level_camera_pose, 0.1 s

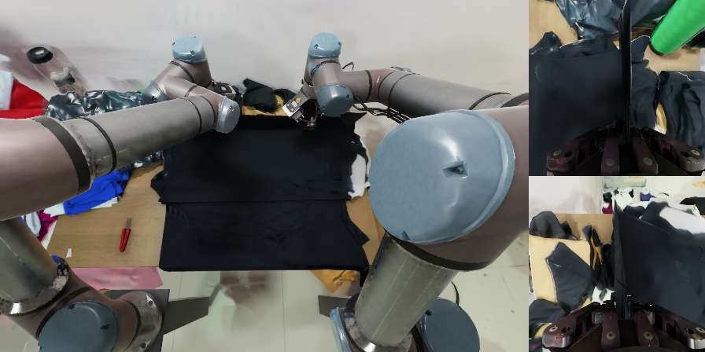R 150 686 525, 1 100 0, 2 0 -100, 21. L -179 689 518, 0 100 0, -1 0 100, 11. Camera 762, 0 90 43, 100 0 0
R538671381501600500502500400021 L455672379500600500499500600011

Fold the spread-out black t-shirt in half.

R537666381501600500502500400038 L455666378500600500499500600038
